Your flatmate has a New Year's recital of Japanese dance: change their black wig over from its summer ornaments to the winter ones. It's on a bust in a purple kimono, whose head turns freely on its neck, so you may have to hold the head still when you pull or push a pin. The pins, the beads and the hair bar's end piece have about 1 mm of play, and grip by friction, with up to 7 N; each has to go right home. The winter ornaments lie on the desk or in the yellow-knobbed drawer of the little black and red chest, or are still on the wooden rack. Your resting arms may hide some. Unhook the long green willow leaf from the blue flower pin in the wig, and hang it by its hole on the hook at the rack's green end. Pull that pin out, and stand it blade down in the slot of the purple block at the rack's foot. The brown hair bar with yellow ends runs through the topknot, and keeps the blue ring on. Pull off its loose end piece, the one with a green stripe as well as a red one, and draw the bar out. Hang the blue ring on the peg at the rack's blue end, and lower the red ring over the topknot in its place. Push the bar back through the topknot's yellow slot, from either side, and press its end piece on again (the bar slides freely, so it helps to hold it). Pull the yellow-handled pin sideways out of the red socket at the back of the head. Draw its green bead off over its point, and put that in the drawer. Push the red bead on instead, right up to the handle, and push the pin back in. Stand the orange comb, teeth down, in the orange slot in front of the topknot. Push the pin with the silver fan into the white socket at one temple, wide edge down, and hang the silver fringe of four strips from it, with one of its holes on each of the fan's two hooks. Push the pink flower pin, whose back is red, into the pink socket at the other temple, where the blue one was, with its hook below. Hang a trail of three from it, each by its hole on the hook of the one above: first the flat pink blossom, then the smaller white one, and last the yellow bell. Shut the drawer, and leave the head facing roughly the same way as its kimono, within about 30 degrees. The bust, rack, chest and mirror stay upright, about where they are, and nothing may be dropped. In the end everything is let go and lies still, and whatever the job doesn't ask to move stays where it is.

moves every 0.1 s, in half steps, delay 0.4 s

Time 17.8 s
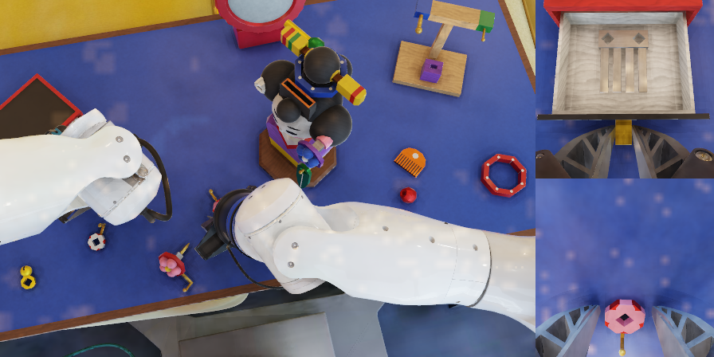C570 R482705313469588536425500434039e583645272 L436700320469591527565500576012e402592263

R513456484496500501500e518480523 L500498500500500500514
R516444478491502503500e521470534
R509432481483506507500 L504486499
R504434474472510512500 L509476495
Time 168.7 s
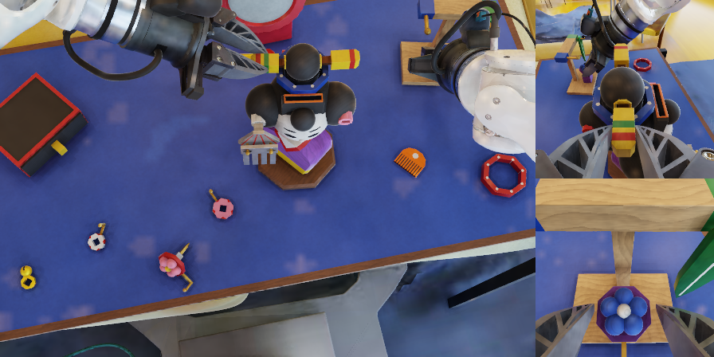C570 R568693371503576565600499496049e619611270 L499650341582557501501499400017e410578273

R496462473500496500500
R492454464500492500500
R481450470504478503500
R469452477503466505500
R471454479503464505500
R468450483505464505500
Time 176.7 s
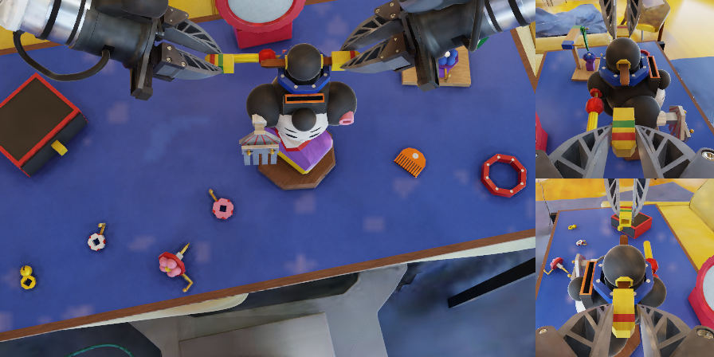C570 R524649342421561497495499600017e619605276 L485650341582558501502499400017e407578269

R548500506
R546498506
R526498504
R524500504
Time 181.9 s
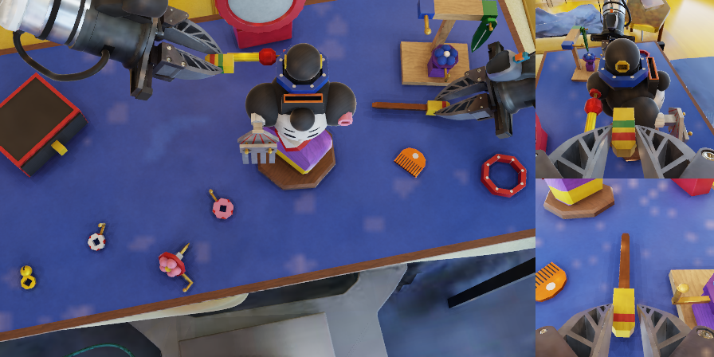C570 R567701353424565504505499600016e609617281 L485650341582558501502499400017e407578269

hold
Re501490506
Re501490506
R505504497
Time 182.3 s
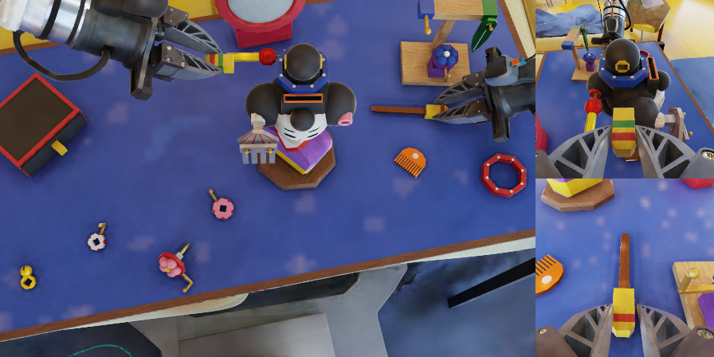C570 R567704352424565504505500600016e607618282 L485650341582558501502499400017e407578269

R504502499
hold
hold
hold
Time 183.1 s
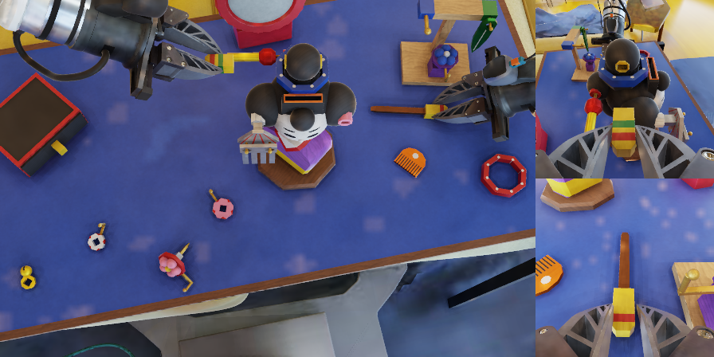C570 R567704353424565504504500600016e607617283 L485650341582558501502499400017e407578269

R500502498500500498517
R498498500500500502512
R495494503
R497494506
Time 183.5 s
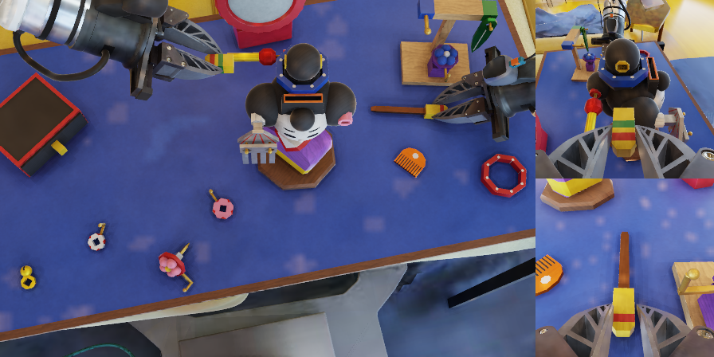C570 R567704352424565504504500600018e607617283 L485650341582558501502499400017e407578269

R497496506
R499498504
R510490502
R518480499
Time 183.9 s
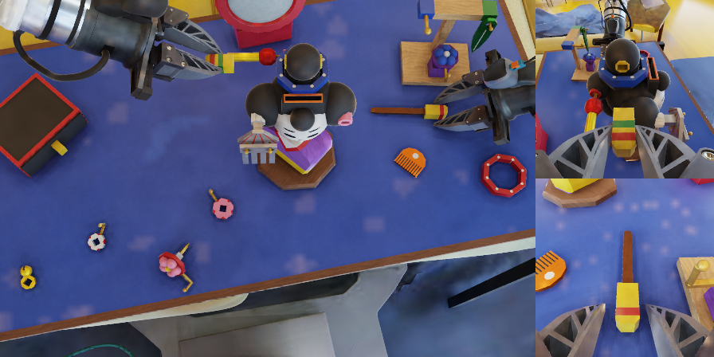C570 R567704352424565503504500600032e608617282 L485650341582558501502499400017e407578269

R529462495501496496500
R529448486503492494500
R505446481505488493508
R482452475504486490508
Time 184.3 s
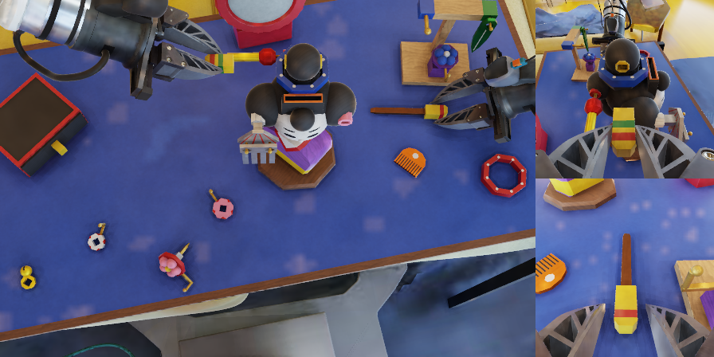C570 R568703352424565503504500600032e608616282 L485650341582558501502499400017e407578269

R468452472504484490509
R472454471504484488506
R453438478507476485509
R432420485509468481506
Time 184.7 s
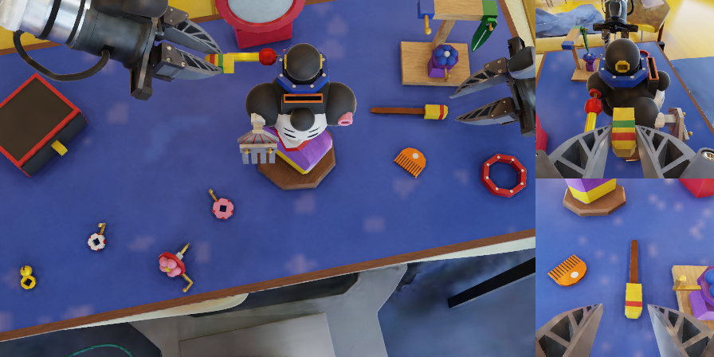C570 R572693349428569500499498600037e615610278 L485650341582558501502499400017e407578269

R415410498511466482507
R416414506510468479500
R411416510510468479506
R413416510511470480500
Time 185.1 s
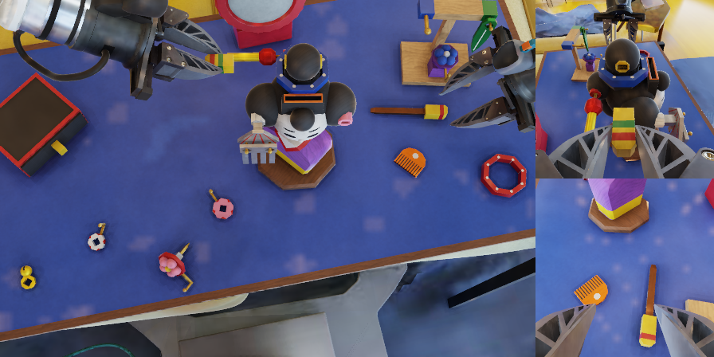C570 R564682344436576493484496599048e619603275 L485650341582558501502499400017e407578269

R416418508510470479506e448458568
R416420508510468479500e439426573
R428440506509472481509
R441460502507480483507
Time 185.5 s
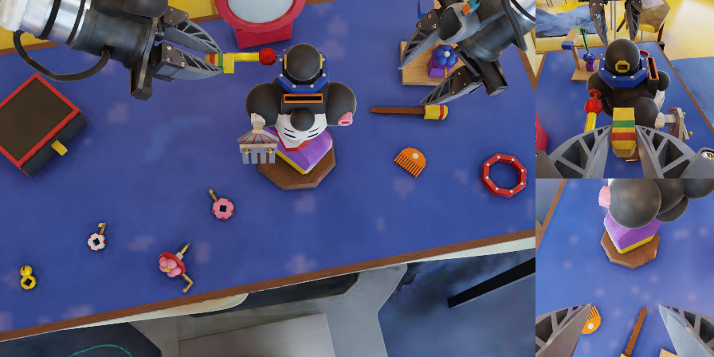C570 R547665345452586485461494592055e614599284 L485650341582558501502499400017e407578269

R446472497505482485500
R462478498504488490500
R470490497503490492511
R468496495501490492511e465464516
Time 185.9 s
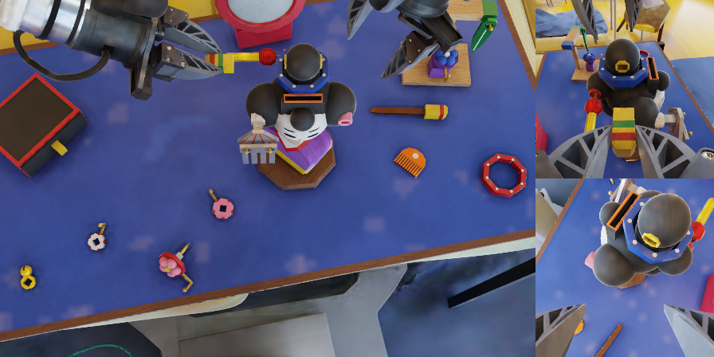C570 R530650346467593482442495582064e602588297 L485650341582558501502499400017e407578269

R466496494501490492506e463460514
R480496501503494492500
R482498499503496494500
R484498497501496496500
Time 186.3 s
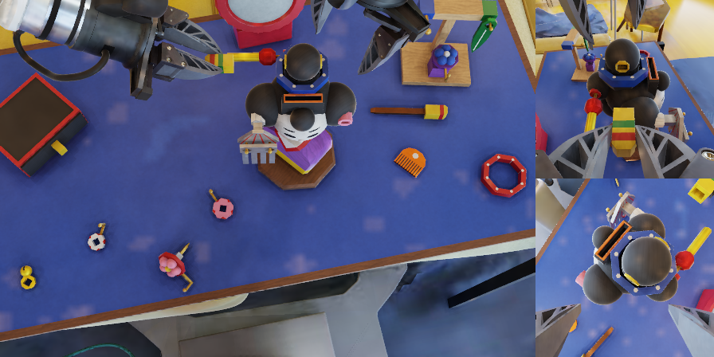C570 R521647345475595482434498575073e594581302 L485650341582558501502499400017e407578269

R486500498501496496500e479468503
R488500500501496496500e480460501
R491498503503496494500
R490498500
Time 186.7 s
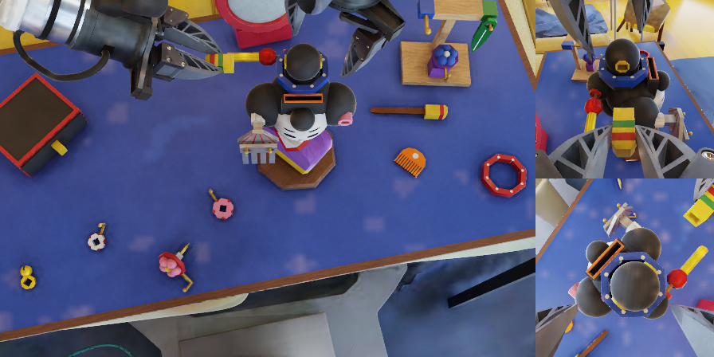C570 R515646344480596482431499572076e588575305 L485650341582558501502499400017e407578269

R492498501
Re490476498
Re492478497
R506500503
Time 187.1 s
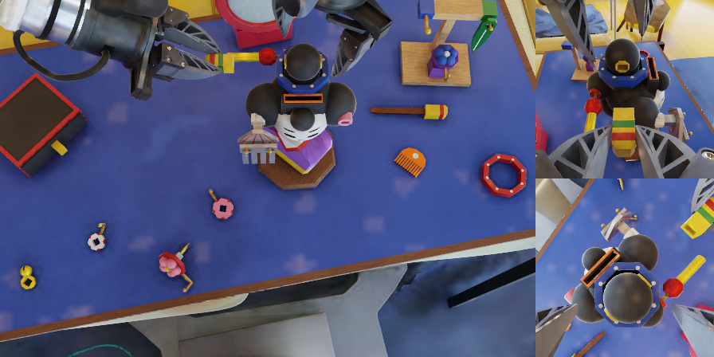C570 R512646343483597482429500570076e584570305 L485650341582558501502499400017e407578269

hold
hold
hold
hold
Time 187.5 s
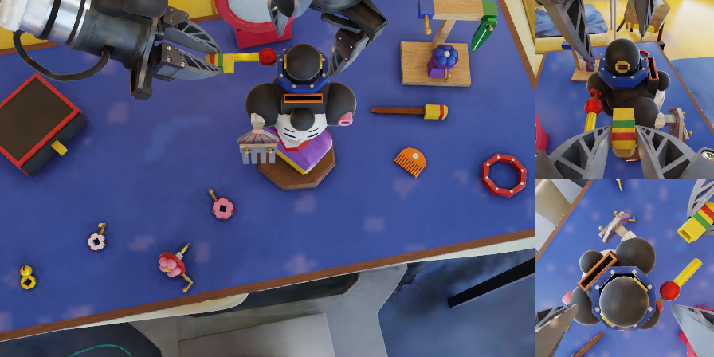C570 R512645343483597482429500570076e583568305 L485650341582558501502499400017e407578269

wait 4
R498514498500498502500
R496526497
R499526494498498500500
R497520493e492488501
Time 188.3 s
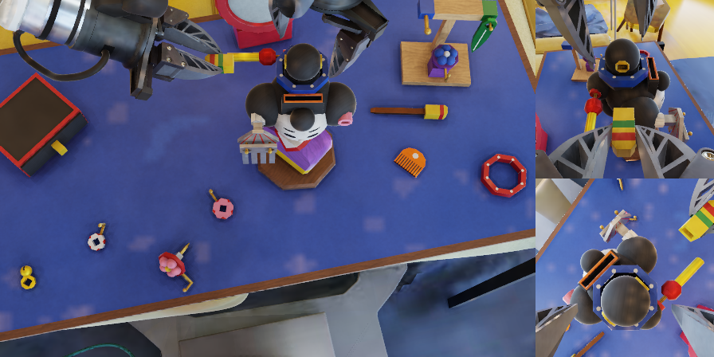C570 R512645343483597482429501570076e583568305 L485650341582558501502499400017e407578269

R495520495e490482498
R500516498
R500510498
R499510496500498502495
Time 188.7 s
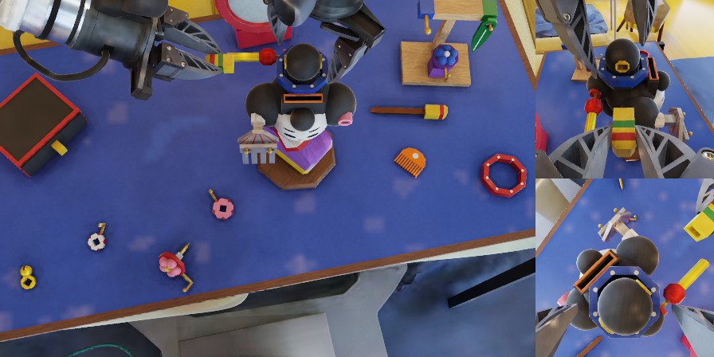C570 R511649343482597482428500569076e583569305 L485650341582558501502499400017e407578269

R497514493500498502495
R499518496e490488498
R499512496e488482500
R504504499500500498460
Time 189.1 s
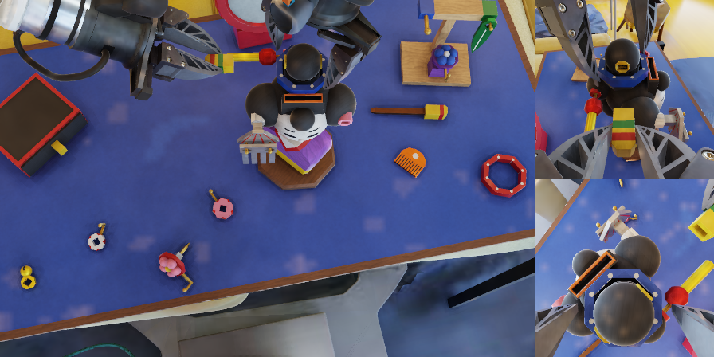C570 R511652342482597482428500569075e582567305 L485650341582558501502499400017e407578269

R500502500500500498460
R498500500500500500460
R500500498498500500460
R500500498498500500460
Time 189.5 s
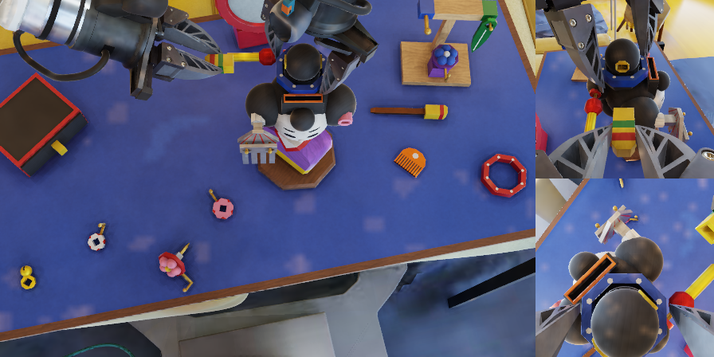C570 R510654342482597482428499569068e581566305 L485650341582558501502499400017e407578269

hold
hold
hold
hold
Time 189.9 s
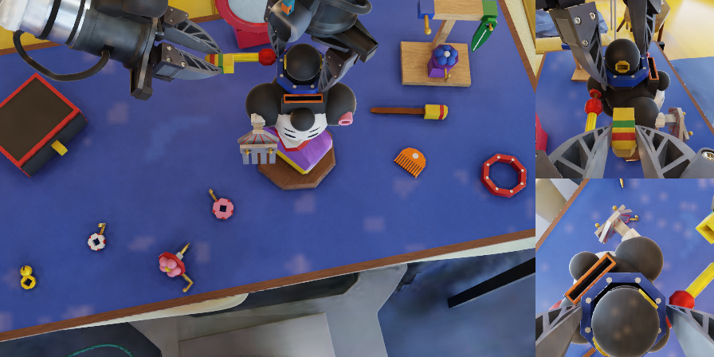C570 R510654342482597481428500569063e581565305 L485650341582558501502499400017e407578269

R500482500
R500460500
R498448502
R498448502
R498446502e494464487
R499444504e492460487
R518444503511498498490
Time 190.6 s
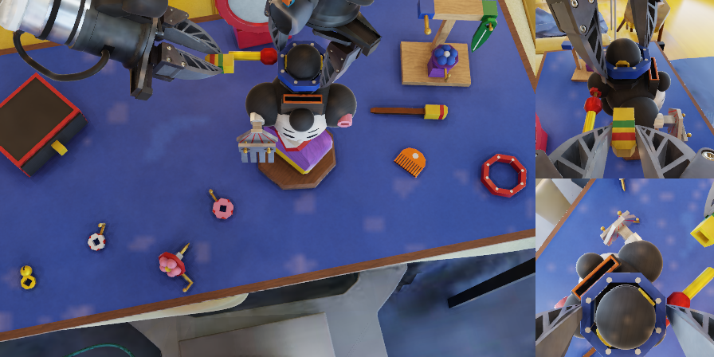C570 R511650341483597480427501569063e581563304 L485650341582558501502499400017e407578269

R533446499514498498490
R550458492521496497490
R565474488527494496490
R557484487523494496490e560468445
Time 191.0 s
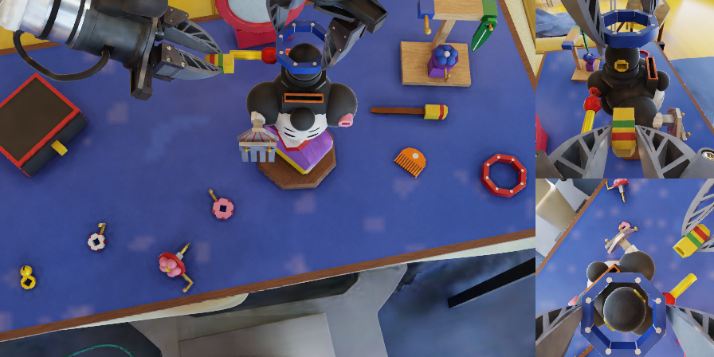C570 R511639341483597481427500568063e581557302 L485650341582558501502499400017e407578269

R559492489527494494490e558474441
R570496495533496495490
R546498493521498497490
R539508498523498498490
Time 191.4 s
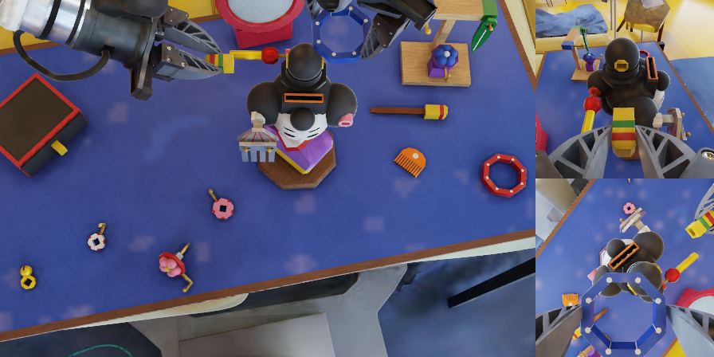C570 R521632340485599496425491566063e593552293 L485650341582558501502499400017e407578269

R553518511535500498490
R555530509537500498490
R549536510537500498490
R545542511537502496490
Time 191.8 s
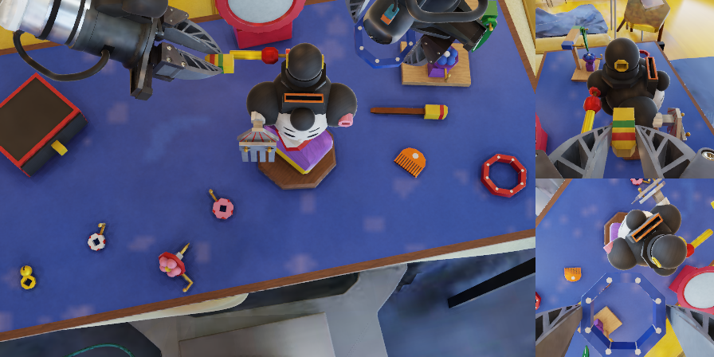C570 R532631339488598515423481561063e605551282 L485650341582558501502499400017e407578269

R540544513535500496490
R535546512535498496490
R530550513535498496490
R522560514530494491490
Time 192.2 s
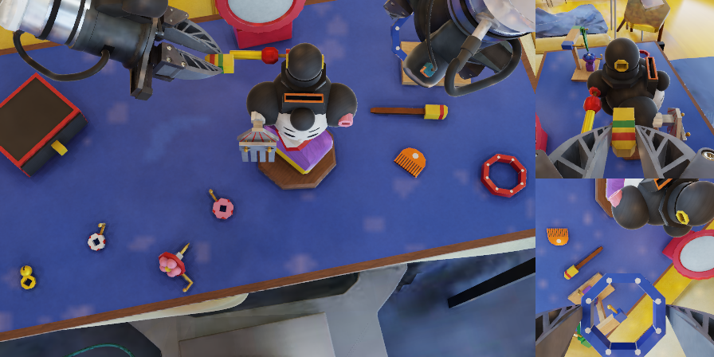C570 R544637343490590542423466555063e617559273 L485650341582558501502499400017e407578269

R520568515526492488490
R515548509517494493490e503526509
R510542504519496493490e497522518
R506536515532496493490
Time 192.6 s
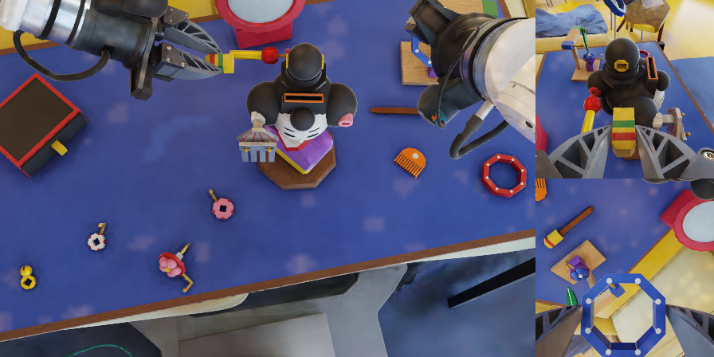C570 R551646348493575565421456543063e624569267 L485650341582558501502499400017e407578269

R505558509530492489490
R508566515529492485490
R505546507514494490490e479536539
R504532503509496493490e500542510
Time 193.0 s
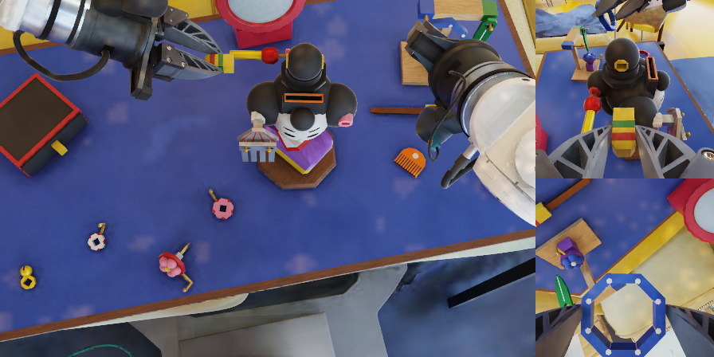C570 R554655352495561579417453531063e623573271 L485650341582558501502499400017e407578269

R506520513517498495490
R502534511515496492490
R504532511515496492490
R507520507509498497490
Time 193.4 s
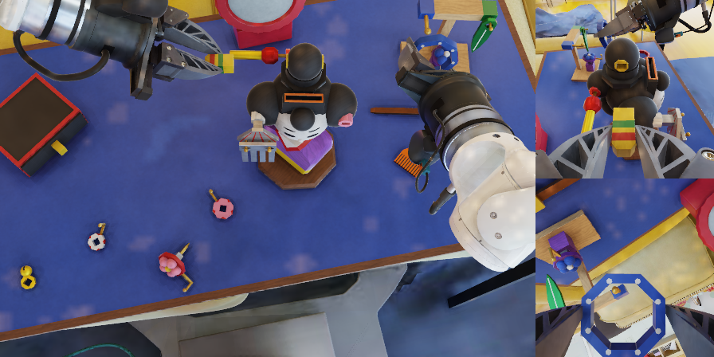C570 R555664355495547588412455519063e616578283 L485650341582558501502499400017e407578269

R507516507509500497490e506538487
R504514511513498496490e504544487
R507522505509498495490
R505510505
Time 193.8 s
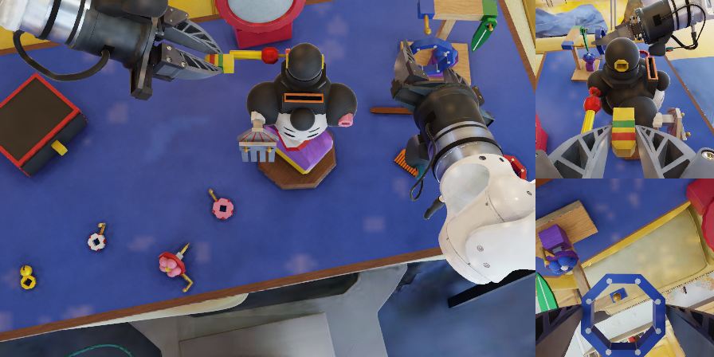C570 R555669357494537593410458511063e616589284 L485650341582558501502499400017e407578269

R501506506506500499490
R501508508509498497490e502530486
R505514505507500497490
R507512507509500497490
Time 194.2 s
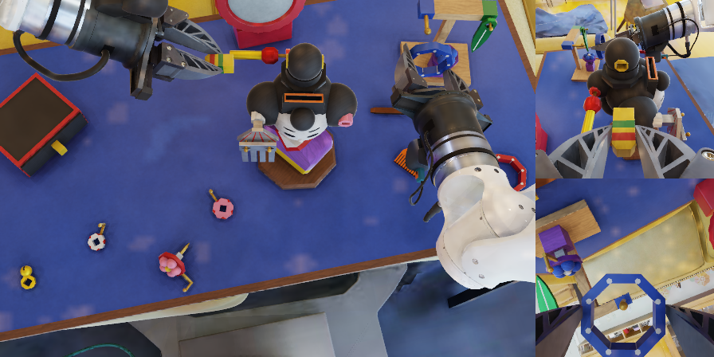C570 R556673358493531595409459507063e617596282 L485650341582558501502499400017e407578269

R501508506507498497490
R504504503
Re503506492
Re503506492
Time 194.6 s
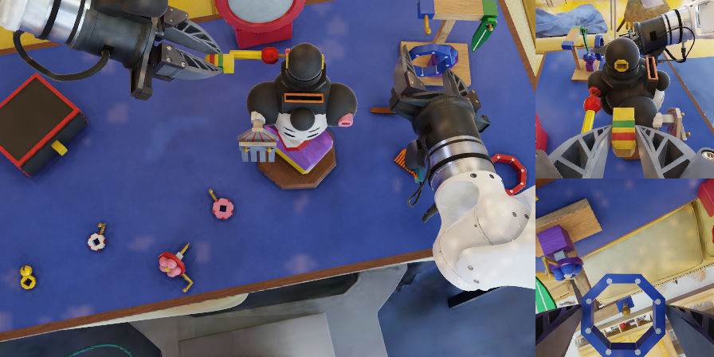C570 R556675359493527596408461504063e616600281 L485650341582558501502499400017e407578269

hold
hold
hold
hold
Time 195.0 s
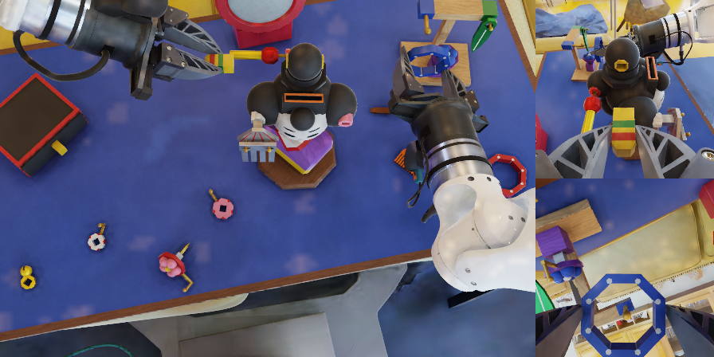C570 R556676359493525597408462503063e616603280 L485650341582558501502499400017e407578269

hold
hold
hold
R502500527502500498490
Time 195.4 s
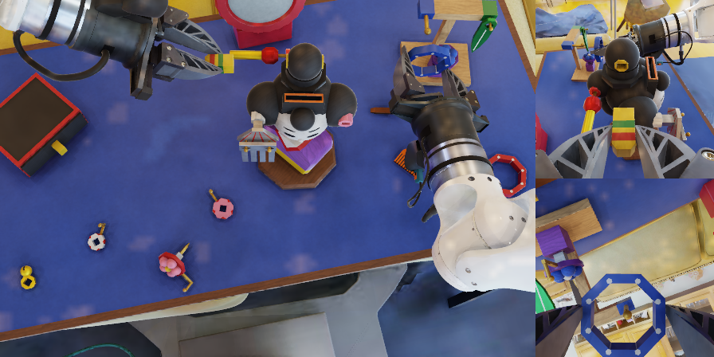C570 R556675360493525597408461503063e617603280 L485650341582558501502499400017e407578269

R504498549507502497490
R503492543507502497490
R500494535e504518487
R501498533e507522481
R507500530
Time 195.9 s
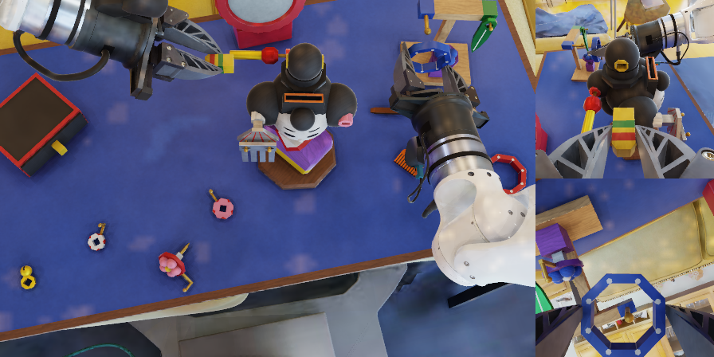C570 R557676363493524597407462503063e616603280 L485650341582558501502499400017e407578269

R503500519
R498504512
R498508512e500518490
R498508512e500522486
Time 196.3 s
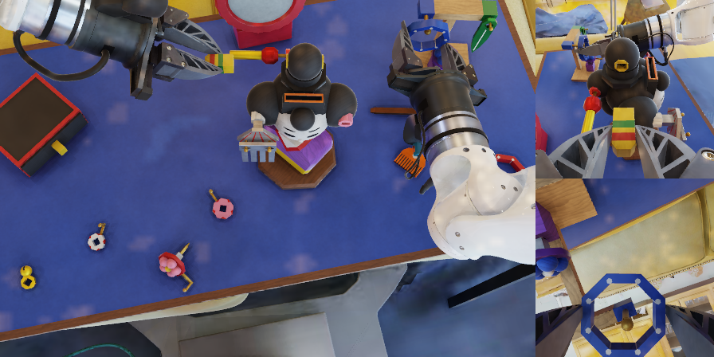C570 R557675370494522597407463502063e616606279 L485650341582558501502499400017e407578269

R503506507
R502508502
R500514500
R498516500
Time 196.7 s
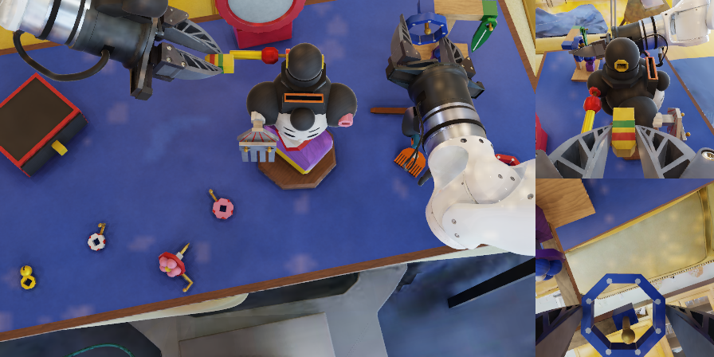C570 R557676373493522597407463502063e615608279 L485650341582558501502499400017e407578269

R498510500e500516490
R498504498e502512488
hold
hold
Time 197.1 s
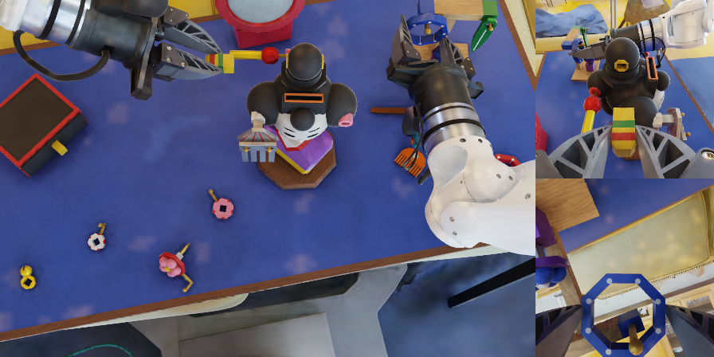C570 R557678374494522597407463502063e615610278 L485650341582558501502499400017e407578269

hold
hold
R500500500500500500514
R500500500500500500514
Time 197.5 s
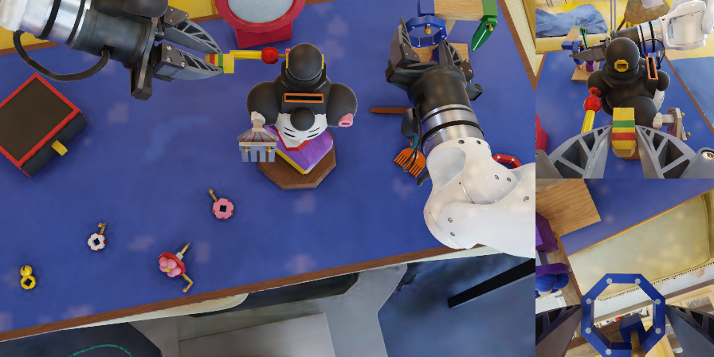C570 R557679374494522597407463502063e615611277 L485650341582558501502499400017e407578269

R500500500500500500512
hold
hold
hold
hold
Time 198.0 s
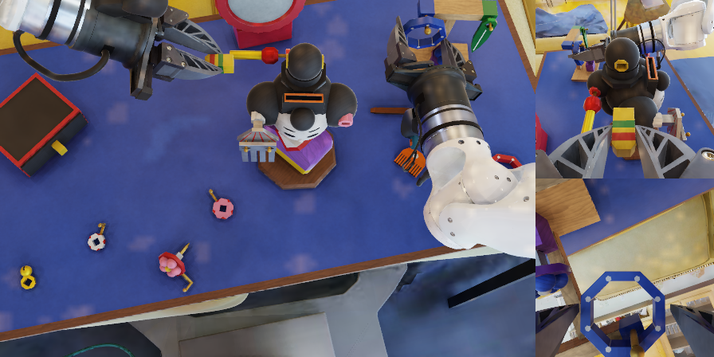C570 R557679374494522597407463502075e615611277 L485650341582558501502499400017e407578269

R500498488
R502496476
R505494456496500501500
R509492445491502503500
R517490446481506507500e534474455
R524490453470508511500e539462448
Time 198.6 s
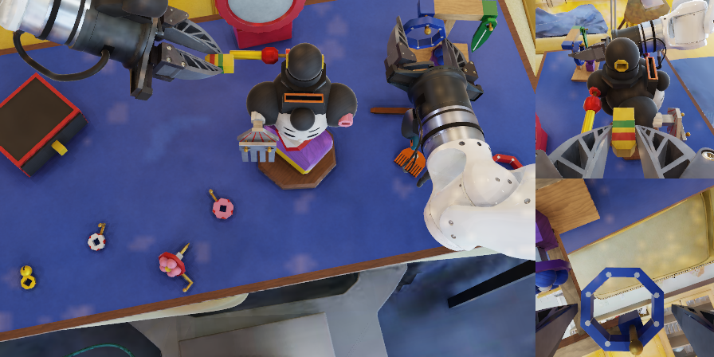C570 R557678373494521597407463502076e616611276 L485650341582558501502499400017e407578269

R527482462469510513500
R524482463469508513500
R524482465469508513500
R526482468470510511500
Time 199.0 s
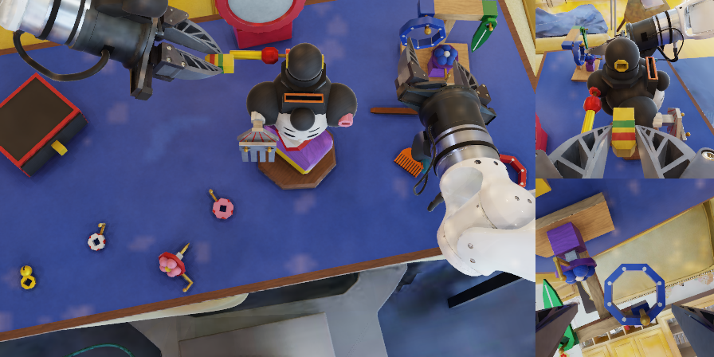C570 R561677362496532595408461510076e621606269 L485650341582558501502499400017e407578269

R523488469470510511500
R525490470469510513500
R527496472469510513500
R526500478470510511500
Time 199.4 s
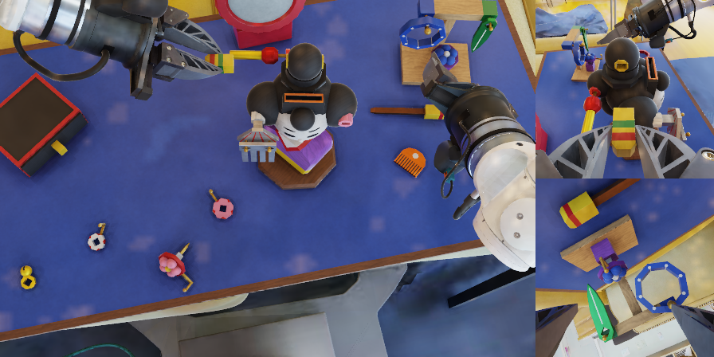C570 R568675354499555584413458527076e627595260 L485650341582558501502499400017e407578269

R526506478470510511500
R528508480470510511500
R530516481470510509500
R529518485470512509500
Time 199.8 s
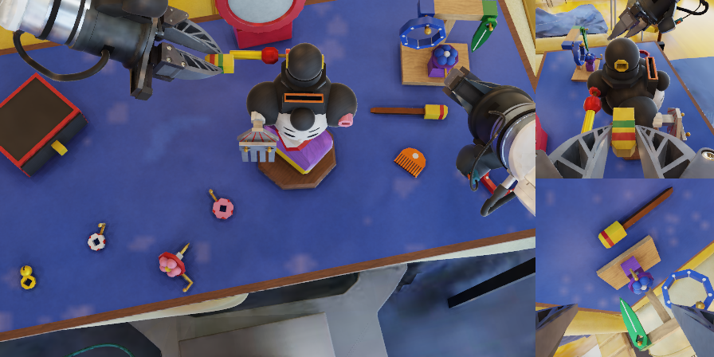C570 R573676346499574567420459544076e630588253 L485650341582558501502499400017e407578269

R529524483468512511500
R527524486470510511500
R529526485470512511500
R527526482470512511500
